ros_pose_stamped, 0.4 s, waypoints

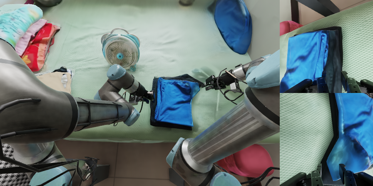R 507 -396 95, 6 56 -82, 9 82 57, 40. L 404 -56 84, -6 -56 -83, 9 82 -56, 34. Camera 80 -8 799, 47 2 -88, 4 -100 0
right_pose: {position: {x: 0.5068, y: -0.3962, z: 0.0950}, orientation: {x: 0.052, y: 0.954, z: 0.297, w: 0.013}}
right_gripper: {position: 0.0398}
left_pose: {position: {x: 0.4043, y: -0.0558, z: 0.0844}, orientation: {x: -0.051, y: -0.955, z: 0.293, w: 0.015}}
left_gripper: {position: 0.0344}

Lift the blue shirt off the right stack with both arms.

right_pose: {position: {x: 0.5081, y: -0.3819, z: 0.0745}, orientation: {x: 0.052, y: 0.953, z: 0.297, w: 0.014}}
right_gripper: {position: 0.0399}
left_pose: {position: {x: 0.4027, y: -0.0706, z: 0.0635}, orientation: {x: -0.052, y: -0.954, z: 0.293, w: 0.013}}
left_gripper: {position: 0.0339}
